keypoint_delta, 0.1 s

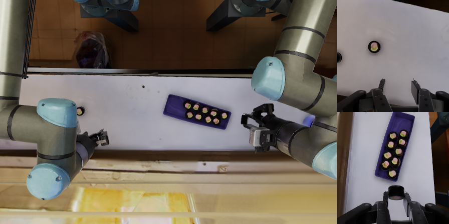R 235 741 -186, -26 97 0, 1 0 100, 28. L -247 766 -239, 1 100 0, 98 -1 18, 48. Camera 848, -1 98 -21, 100 1 0

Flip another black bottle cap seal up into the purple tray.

R500500500500500528499500472 L392520501504499502495499500
